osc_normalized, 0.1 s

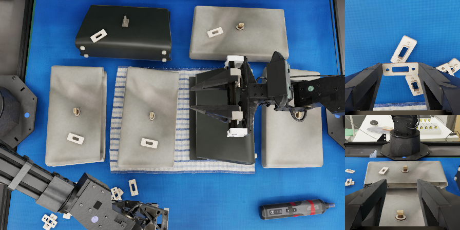R -2 -27 211, -1 100 -2, 100 1 0, 31. L -234 100 41, 1 0 -100, 6 100 0, 36. Camera -159 12 778, 21 1 -98, 1 -100 -1

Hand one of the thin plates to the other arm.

[0.000, 0.008, -0.001, 0.000, 0.000, 0.000, -0.04, 0.092, -0.011, 0.091, -0.142, 0.065, -0.001, 0.15]
